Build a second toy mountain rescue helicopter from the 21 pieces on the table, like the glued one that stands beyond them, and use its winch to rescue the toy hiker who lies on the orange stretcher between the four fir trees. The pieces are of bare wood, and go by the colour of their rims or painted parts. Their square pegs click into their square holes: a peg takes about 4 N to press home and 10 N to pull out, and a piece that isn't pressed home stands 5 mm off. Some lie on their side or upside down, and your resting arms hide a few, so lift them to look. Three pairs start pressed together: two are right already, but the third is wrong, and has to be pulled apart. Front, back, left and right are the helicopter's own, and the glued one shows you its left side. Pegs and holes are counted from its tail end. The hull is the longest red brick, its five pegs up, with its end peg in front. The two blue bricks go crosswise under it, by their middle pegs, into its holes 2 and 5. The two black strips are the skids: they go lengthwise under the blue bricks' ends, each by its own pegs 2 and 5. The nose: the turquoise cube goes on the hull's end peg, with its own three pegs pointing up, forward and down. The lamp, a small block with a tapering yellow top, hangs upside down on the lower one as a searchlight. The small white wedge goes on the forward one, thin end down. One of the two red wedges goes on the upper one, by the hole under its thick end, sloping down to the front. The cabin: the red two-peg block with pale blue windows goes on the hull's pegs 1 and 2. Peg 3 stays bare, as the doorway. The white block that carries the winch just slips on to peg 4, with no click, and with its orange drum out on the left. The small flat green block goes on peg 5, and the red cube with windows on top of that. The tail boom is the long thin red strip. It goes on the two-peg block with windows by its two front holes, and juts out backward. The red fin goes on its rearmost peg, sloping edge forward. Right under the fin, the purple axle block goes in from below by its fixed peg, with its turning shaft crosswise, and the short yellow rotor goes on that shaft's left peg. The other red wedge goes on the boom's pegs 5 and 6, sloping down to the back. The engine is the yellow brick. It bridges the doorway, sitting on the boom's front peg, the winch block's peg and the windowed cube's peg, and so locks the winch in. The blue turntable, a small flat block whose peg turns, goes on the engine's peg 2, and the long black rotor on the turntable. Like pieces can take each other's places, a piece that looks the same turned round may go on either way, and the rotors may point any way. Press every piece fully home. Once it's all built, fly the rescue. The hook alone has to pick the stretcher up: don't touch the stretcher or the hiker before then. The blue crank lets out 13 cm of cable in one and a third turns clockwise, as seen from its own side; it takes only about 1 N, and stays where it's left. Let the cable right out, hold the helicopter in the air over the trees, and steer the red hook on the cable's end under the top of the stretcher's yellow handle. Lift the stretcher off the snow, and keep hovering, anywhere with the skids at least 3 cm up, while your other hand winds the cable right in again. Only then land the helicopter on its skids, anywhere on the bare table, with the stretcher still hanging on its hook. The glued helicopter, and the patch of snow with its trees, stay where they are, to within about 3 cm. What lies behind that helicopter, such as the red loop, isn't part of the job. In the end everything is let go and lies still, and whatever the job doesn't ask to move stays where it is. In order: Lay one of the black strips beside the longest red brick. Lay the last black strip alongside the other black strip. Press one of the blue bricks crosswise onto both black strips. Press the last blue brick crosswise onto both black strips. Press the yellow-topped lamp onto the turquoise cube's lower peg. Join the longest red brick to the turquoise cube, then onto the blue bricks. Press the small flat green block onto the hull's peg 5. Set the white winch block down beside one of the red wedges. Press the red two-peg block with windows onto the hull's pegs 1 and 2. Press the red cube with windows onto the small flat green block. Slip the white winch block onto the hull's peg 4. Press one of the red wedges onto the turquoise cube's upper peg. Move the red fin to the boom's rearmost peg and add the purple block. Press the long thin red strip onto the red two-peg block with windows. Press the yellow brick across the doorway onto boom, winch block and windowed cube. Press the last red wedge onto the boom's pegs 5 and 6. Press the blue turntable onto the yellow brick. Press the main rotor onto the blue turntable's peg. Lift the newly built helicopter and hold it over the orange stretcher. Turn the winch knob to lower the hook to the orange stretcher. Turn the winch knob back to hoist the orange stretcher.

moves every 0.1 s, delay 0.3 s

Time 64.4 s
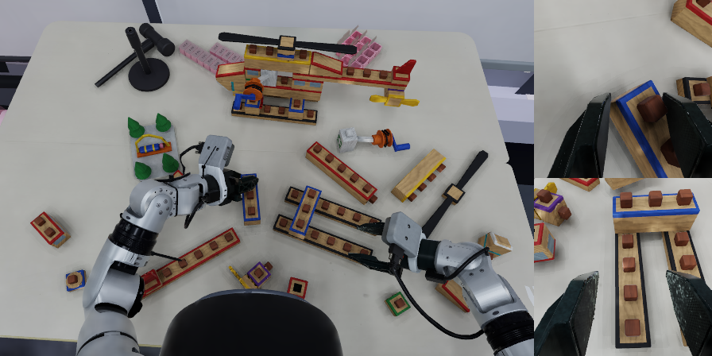C565 R541658292421552532540503592048e582618234 L495664326558566549581460458037e447635269

hold
L500503500
L500506500
L500508500
L500512498
L499513498
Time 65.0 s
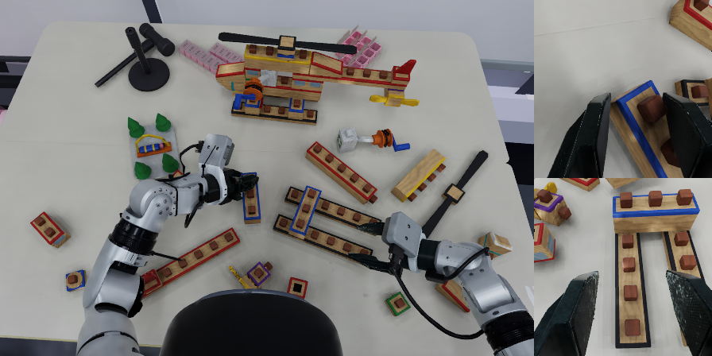C565 R541658292421552532540503592048e582618234 L495664327558565550581460458037e447635269

L499513497
L499511498
L499510497
L499509497
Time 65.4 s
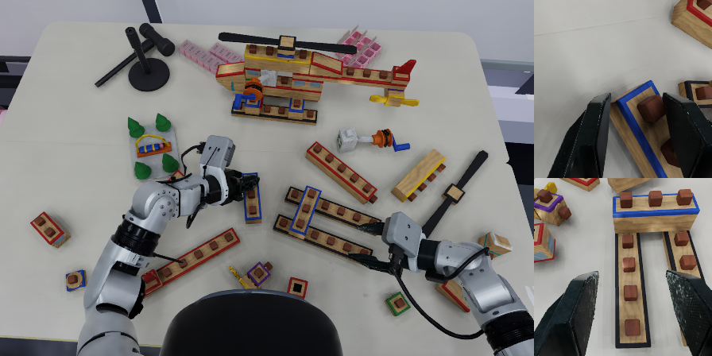C565 R541658292421552532540503592048e582618234 L495666327558564550581460457037e448635268

L499509497
L499509498
L499510498
L499508497
